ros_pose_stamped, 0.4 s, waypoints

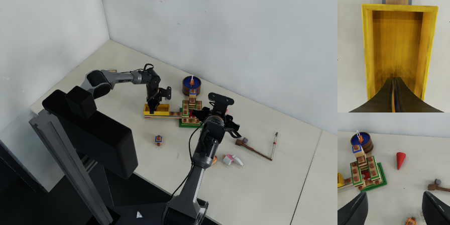R 256 -231 372, 74 22 -63, 19 -97 -12, 57. L 354 123 71, 0 0 -100, -88 -47 0, 1. Camera -346 -411 1176, 51 33 -79, 53 -85 -1
right_pose: {position: {x: 0.2561, y: -0.2309, z: 0.3722}, orientation: {x: -0.902, y: -0.063, z: -0.418, w: 0.093}}
right_gripper: {position: 0.0568}
left_pose: {position: {x: 0.3536, y: 0.1235, z: 0.0707}, orientation: {x: 0.859, y: -0.513, z: -0.002, w: 0.000}}
left_gripper: {position: 0.0013}

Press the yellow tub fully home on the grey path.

right_pose: {position: {x: 0.2561, y: -0.2309, z: 0.3723}, orientation: {x: -0.902, y: -0.063, z: -0.418, w: 0.093}}
right_gripper: {position: 0.0576}
left_pose: {position: {x: 0.3629, y: 0.1054, z: 0.0690}, orientation: {x: 0.859, y: -0.511, z: 0.004, w: 0.001}}
left_gripper: {position: 0.0020}
